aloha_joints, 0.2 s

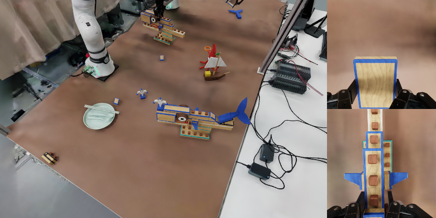R joints 56 11 18 -123 -5 133 80, 158 13 172, 1 0 -100, -5 -100 0, 42. L joints 8 28 -9 -98 -3 103 90, 558 500 157, -38 -14 -92, -93 1 38, 64. Camera 838 -1160 901, -28 50 -82, 88 48 -1
[0.139, 0.482, -0.165, -1.706, -0.059, 1.797, 1.565, 0.72, 0.976, 0.187, 0.308, -2.147, -0.090, 2.320, 1.398, 0.47]

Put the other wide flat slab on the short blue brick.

[0.159, 0.421, -0.185, -1.784, -0.160, 1.754, 1.542, 0.27, 0.976, 0.187, 0.308, -2.147, -0.090, 2.320, 1.398, 0.48]
